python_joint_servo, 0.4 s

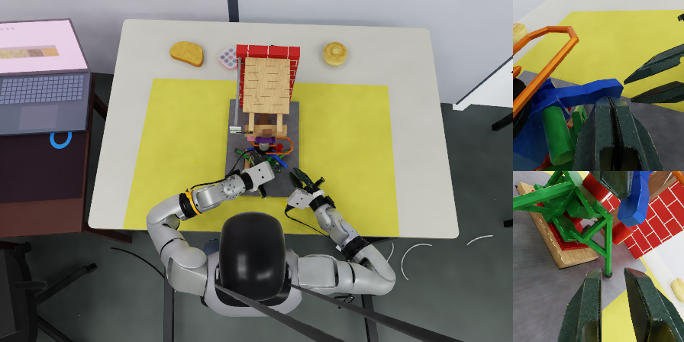R joints 1 -62 26 -23 1 -5 -11, 283 -121 73, 83 53 -17, 48 -51 72, 16. L joints -53 39 -50 -26 -45 36 4, 288 -70 111, 47 -81 -35, -88 -41 -23, 0. Camera -5 0 1024, 30 -1 -96, 0 -100 1
right.servo_j([0.015, -1.082, 0.455, -0.402, 0.023, -0.085, -0.184])
right.gripper.move(0.016)
left.servo_j([-0.926, 0.681, -0.873, -0.445, -0.786, 0.636, 0.071])
left.gripper.move(0.000)

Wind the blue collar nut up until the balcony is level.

right.gripper.move(0.017)
left.servo_j([-0.863, 0.843, -0.758, -0.721, -0.950, 0.733, 0.162])
